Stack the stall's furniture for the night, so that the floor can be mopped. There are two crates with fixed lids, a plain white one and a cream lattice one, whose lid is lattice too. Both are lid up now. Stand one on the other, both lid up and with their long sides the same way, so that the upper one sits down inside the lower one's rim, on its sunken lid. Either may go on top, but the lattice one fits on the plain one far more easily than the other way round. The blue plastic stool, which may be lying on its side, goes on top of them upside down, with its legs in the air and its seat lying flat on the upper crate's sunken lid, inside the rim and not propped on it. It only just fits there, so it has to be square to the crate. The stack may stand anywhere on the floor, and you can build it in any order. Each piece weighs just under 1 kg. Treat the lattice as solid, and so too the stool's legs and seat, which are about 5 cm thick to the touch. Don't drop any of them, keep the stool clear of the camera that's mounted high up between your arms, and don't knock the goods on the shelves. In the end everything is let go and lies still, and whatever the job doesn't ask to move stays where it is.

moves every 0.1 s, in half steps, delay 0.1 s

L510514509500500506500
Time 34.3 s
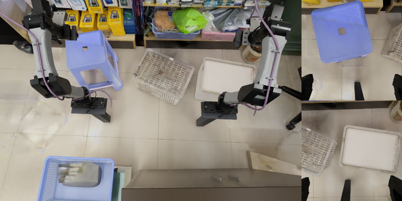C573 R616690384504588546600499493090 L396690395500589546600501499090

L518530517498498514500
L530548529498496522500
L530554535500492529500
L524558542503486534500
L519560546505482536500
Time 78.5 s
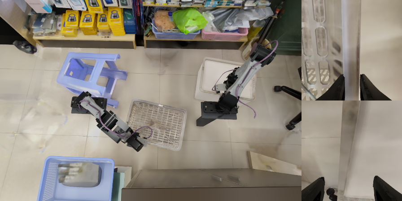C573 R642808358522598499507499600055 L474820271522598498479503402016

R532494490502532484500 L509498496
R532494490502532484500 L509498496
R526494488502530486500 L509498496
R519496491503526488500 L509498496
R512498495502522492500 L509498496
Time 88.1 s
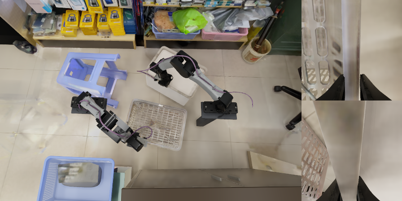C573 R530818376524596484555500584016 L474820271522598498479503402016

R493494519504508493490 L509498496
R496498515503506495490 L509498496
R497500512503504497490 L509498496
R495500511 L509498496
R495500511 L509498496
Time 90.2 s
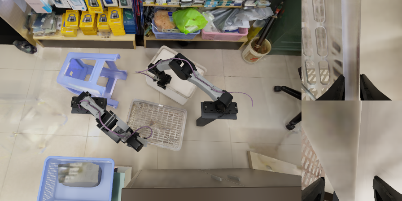C573 R531822376530594485555496583055 L474820271522598498479503402016

R488442499 L509498496
R482406504498502506500 L509498496
R473374509500502508500 L509498496
R466378489504496516500 L509498496
R469400461506492522500 L509498496
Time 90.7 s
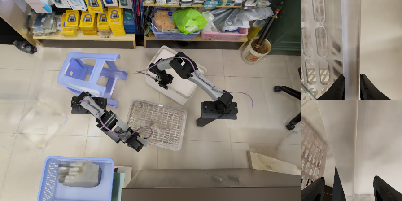C573 R534810374532593484555496584055 L474820271522598498479503402016

R481446433506488524500 L509498496
R473484424509484529500 L509498496
R458504431512484534500 L509498496
R454498438512484539500 L511498497
R447486442513486545500 L509498496
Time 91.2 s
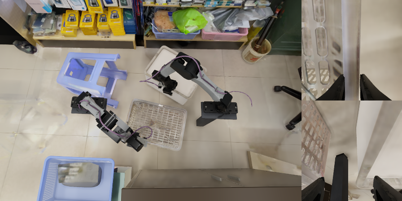C573 R541810356532594488545496589055 L474820271522598498479503402016

R447476442512486547500 L509498496
R438476467509492542500 L509498496
R441470466509492542500 L509498496
R448464463509490542500 L509498496
R462456450506488539500 L511498497
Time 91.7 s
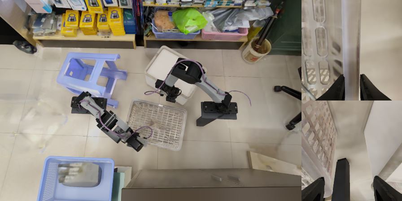C573 R545808343521598496535496593055 L474820271522598498479503402016

R459460454505488535500 L509498496
R447478467505492536500 L509498496
R448488476503494534500 L509498496
R452494477502494532500 L509498496
R451492481500494529500 L509498496
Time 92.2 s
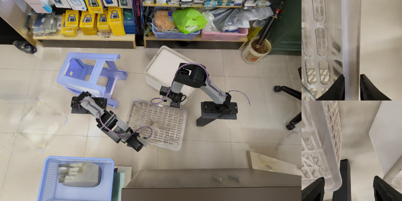C573 R547808337514599501529495596055 L474820271522598498479503402016

R451492483500496529500 L509498496
R452490485499496527500 L509498496
R455490484499496527500 L509498496
R455492482500496525500 L509498496
R457492482498496524500 L509498496
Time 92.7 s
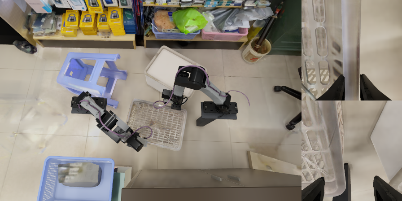C573 R547809333508600503525495597055 L474820271522598498479503402016

R456490486498498522500 L509498496
R456488492497500520500 L509498496
R458486493495500517500 L509498496
R460486494496500515500 L509498496
R463486492496500515500 L509498496
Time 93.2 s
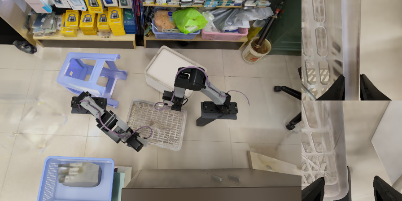C573 R546810333505600504525495597055 L474820271522598498479503402016

R463486492496500515500 L509498496
R464486495496500514500 L509498496
R472488497497500510500 L511498497
R482492499498500506500 L509498496
R490496499 L509498496
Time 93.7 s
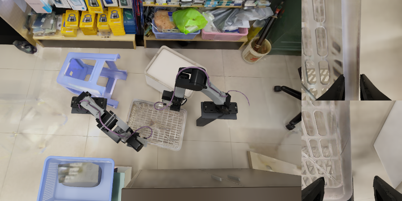C573 R543808332500600502525498597055 L474820271522598498479503402016

R494498500 L509498496
R496498501 L509498496
R498498501 L509498496
L509498496
L509498496
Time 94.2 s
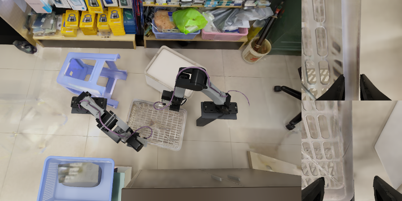C573 R542808332500600502525498597055 L474820271522598498479503402016

L509498496
R500514500 L509498496
R497526497 L509498496
R499542496 L509498496
R508556494 L509498496
R519552493 L509498496
R518546494 L509498496
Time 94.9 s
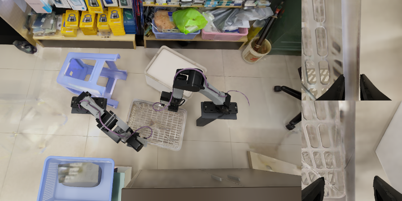C573 R540813332499600502525498597055 L474820271522598498479503402016

R511540497 L509498496
R511538497 L509498496
R515536498 L509498496
R518534496 L509498496
R520536495 L509498496
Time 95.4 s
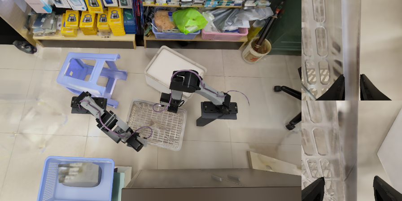C573 R539817332498600502525498597055 L474820271522598498479503402016

R520536495 L511498497
R520530495 L509498496
R520524495 L509498496
R519518497 L509498496
R522518496 L509498496
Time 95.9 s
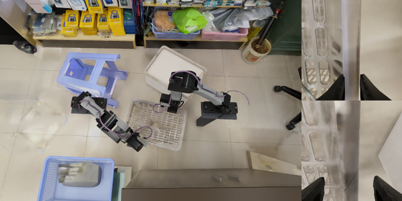C573 R539820331497600502525498597055 L474820271522598498479503402016

R522518496 L509498496
R524518496500500494500 L509498496
R522514496 L509498496
R513508497 L509498496
R506502500 L509498496
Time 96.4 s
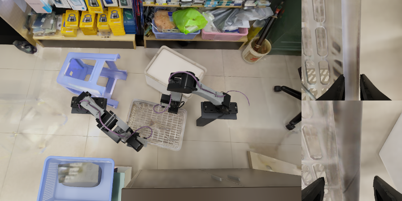C573 R541822331499600502525498597055 L474820271522598498479503402016

R504502499 L509498496
R506502500 L509498496
R504500499 L511498497
L509498496
L509498496
R500500500500500500460 L509498496
R500500500500500500460 L509498496
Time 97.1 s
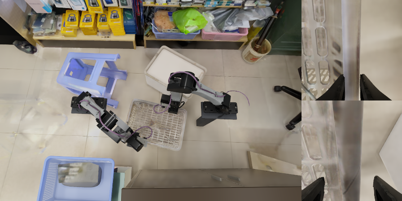C573 R541822331499600502525498597038 L474820271522598498479503402016

R500500500500500500463 L509498496
R499500496496500501483 L509498496
R499500496496500501486 L509498496
R500500494496500501486 L509498496
R500500494496500501486 L509498496
R499500496 L509498496
R497500495 L509498496
R497500495 L509498496
R500500494 L509498496
R500500494 L509498496
R500500494 L509498496
R497500495 L509498496
R499500496 L509498496
R499500496 L509498496
R500500494 L509498496
R498500493 L509498496
R497500495 L509498496
R499500496 L509498496
L509498496
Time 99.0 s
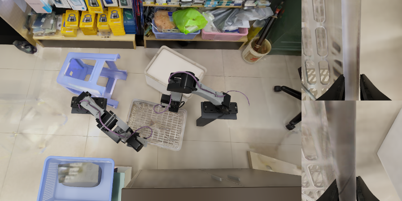C573 R541822332500600503525497597016 L474820271522598498479503402016

R501500496 L509498496
R497500497 L509498496
R497500497 L507498496
L507498496
L507498496
L509498496
L509498496
L509498496
L509498496
L509498496
L509498496
R497478497 L501474496501502498490
R495456497 L493452496502506501490
R488424497 L490422497
R480396505 L492392500
R473370516508498502490 L485366508505502503490
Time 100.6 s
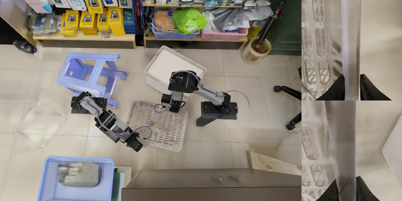C573 R542813329501600497527502596016 L475811269524597495477501403016

R471358523510498503490 L479354515507500504490
R471348532512498501490 L474348526509502505490
R473344538514500502490 L474344534511504505490
R479344546514500502490 L474346545511506505490
R481344555514500502490 L475346555511506505490
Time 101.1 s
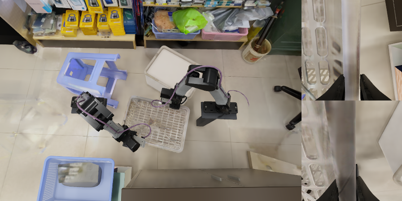C573 R540789329500600496526504596016 L472787269524597494478499402016

R481346570515500500490 L475352572513508506490
R485346581516502500490 L477356587513508506490
R492352593516504500490 L478364604515510504490
R498356601517506498490 L479372617515514504490
R502370615517508498490 L483388632514516502490
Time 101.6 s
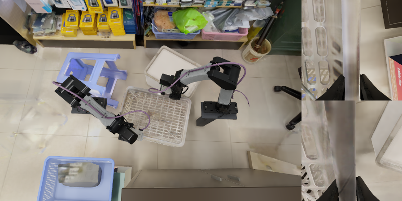C573 R537765339499600495526505596016 L470760280523597493478498402016

R509382622517508498490 L484402643514516502490
R512406619517510498490 L490426638514518502490
R514422609517510498490 L493444627515518500490
R512436601517510498490 L495456612511516499490
R503452573515506498490 L494466577509514498490
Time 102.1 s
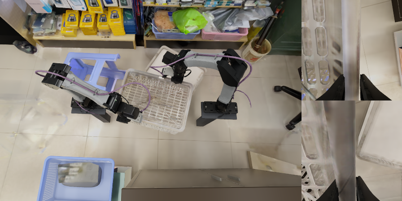C573 R540751359499600496530504595016 L470748302521598494474500403016

R506456572515506500490 L497468574507514498490
R511456575513508497490 L502466579505514497490
R518452588513508497490 L506462593505514495490
R509454573515504500490 L506462570505512495490
R515452568515506500490 L509460567505512495490
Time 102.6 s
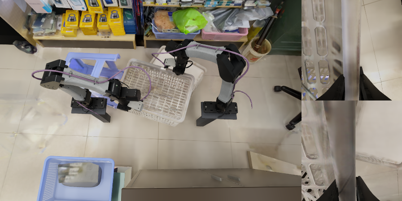C573 R543749372499600497534503594016 L471746318519598495470501405016

R523454570513506499490 L516460571502512494490
R532452583511506497490 L523458585502514494490
R523458568511504497490 L520464565502512492490
R530460566511504497490 L525468561502512492490
R539462564511506497490 L531470562500514492490
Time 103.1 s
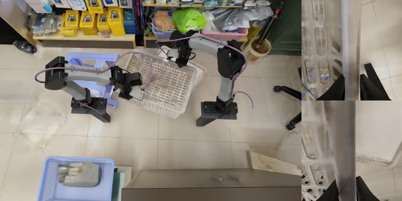C573 R546746382498600497537503593016 L473743331518598494467501406016

R550460576511508497490 L543468580500514492490
R536460559511504497490 L534470559500512492490
R540462560512506495490 L534472557500512492490
R547464558512506495490 L540474558500514492490
R561466566512508495490 L551474572500516492490
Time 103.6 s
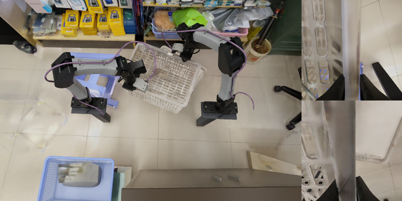C573 R556746393498600497542504591016 L480742346517598493462500408016

R548466554512506495490 L542476553500514492490
R549468550512506495490 L543478549500514492490
R553470549510508494490 L547480550498514491490
R570472556510508494490 L558482561498516491490
R554472547510506494490 L546482545498512491490
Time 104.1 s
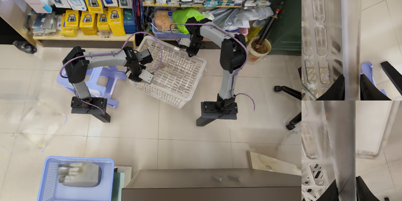C573 R566747401497600497547503588016 L487743357517598492457500410016

R552472545510506494490 L546484543498512491490
R553474549510506494490 L545484547498512491490
R566478557510508494490 L556488561498514491490
R550476546510506494490 L544486543498512491490
R548478546510506494490 L542488542498512491490
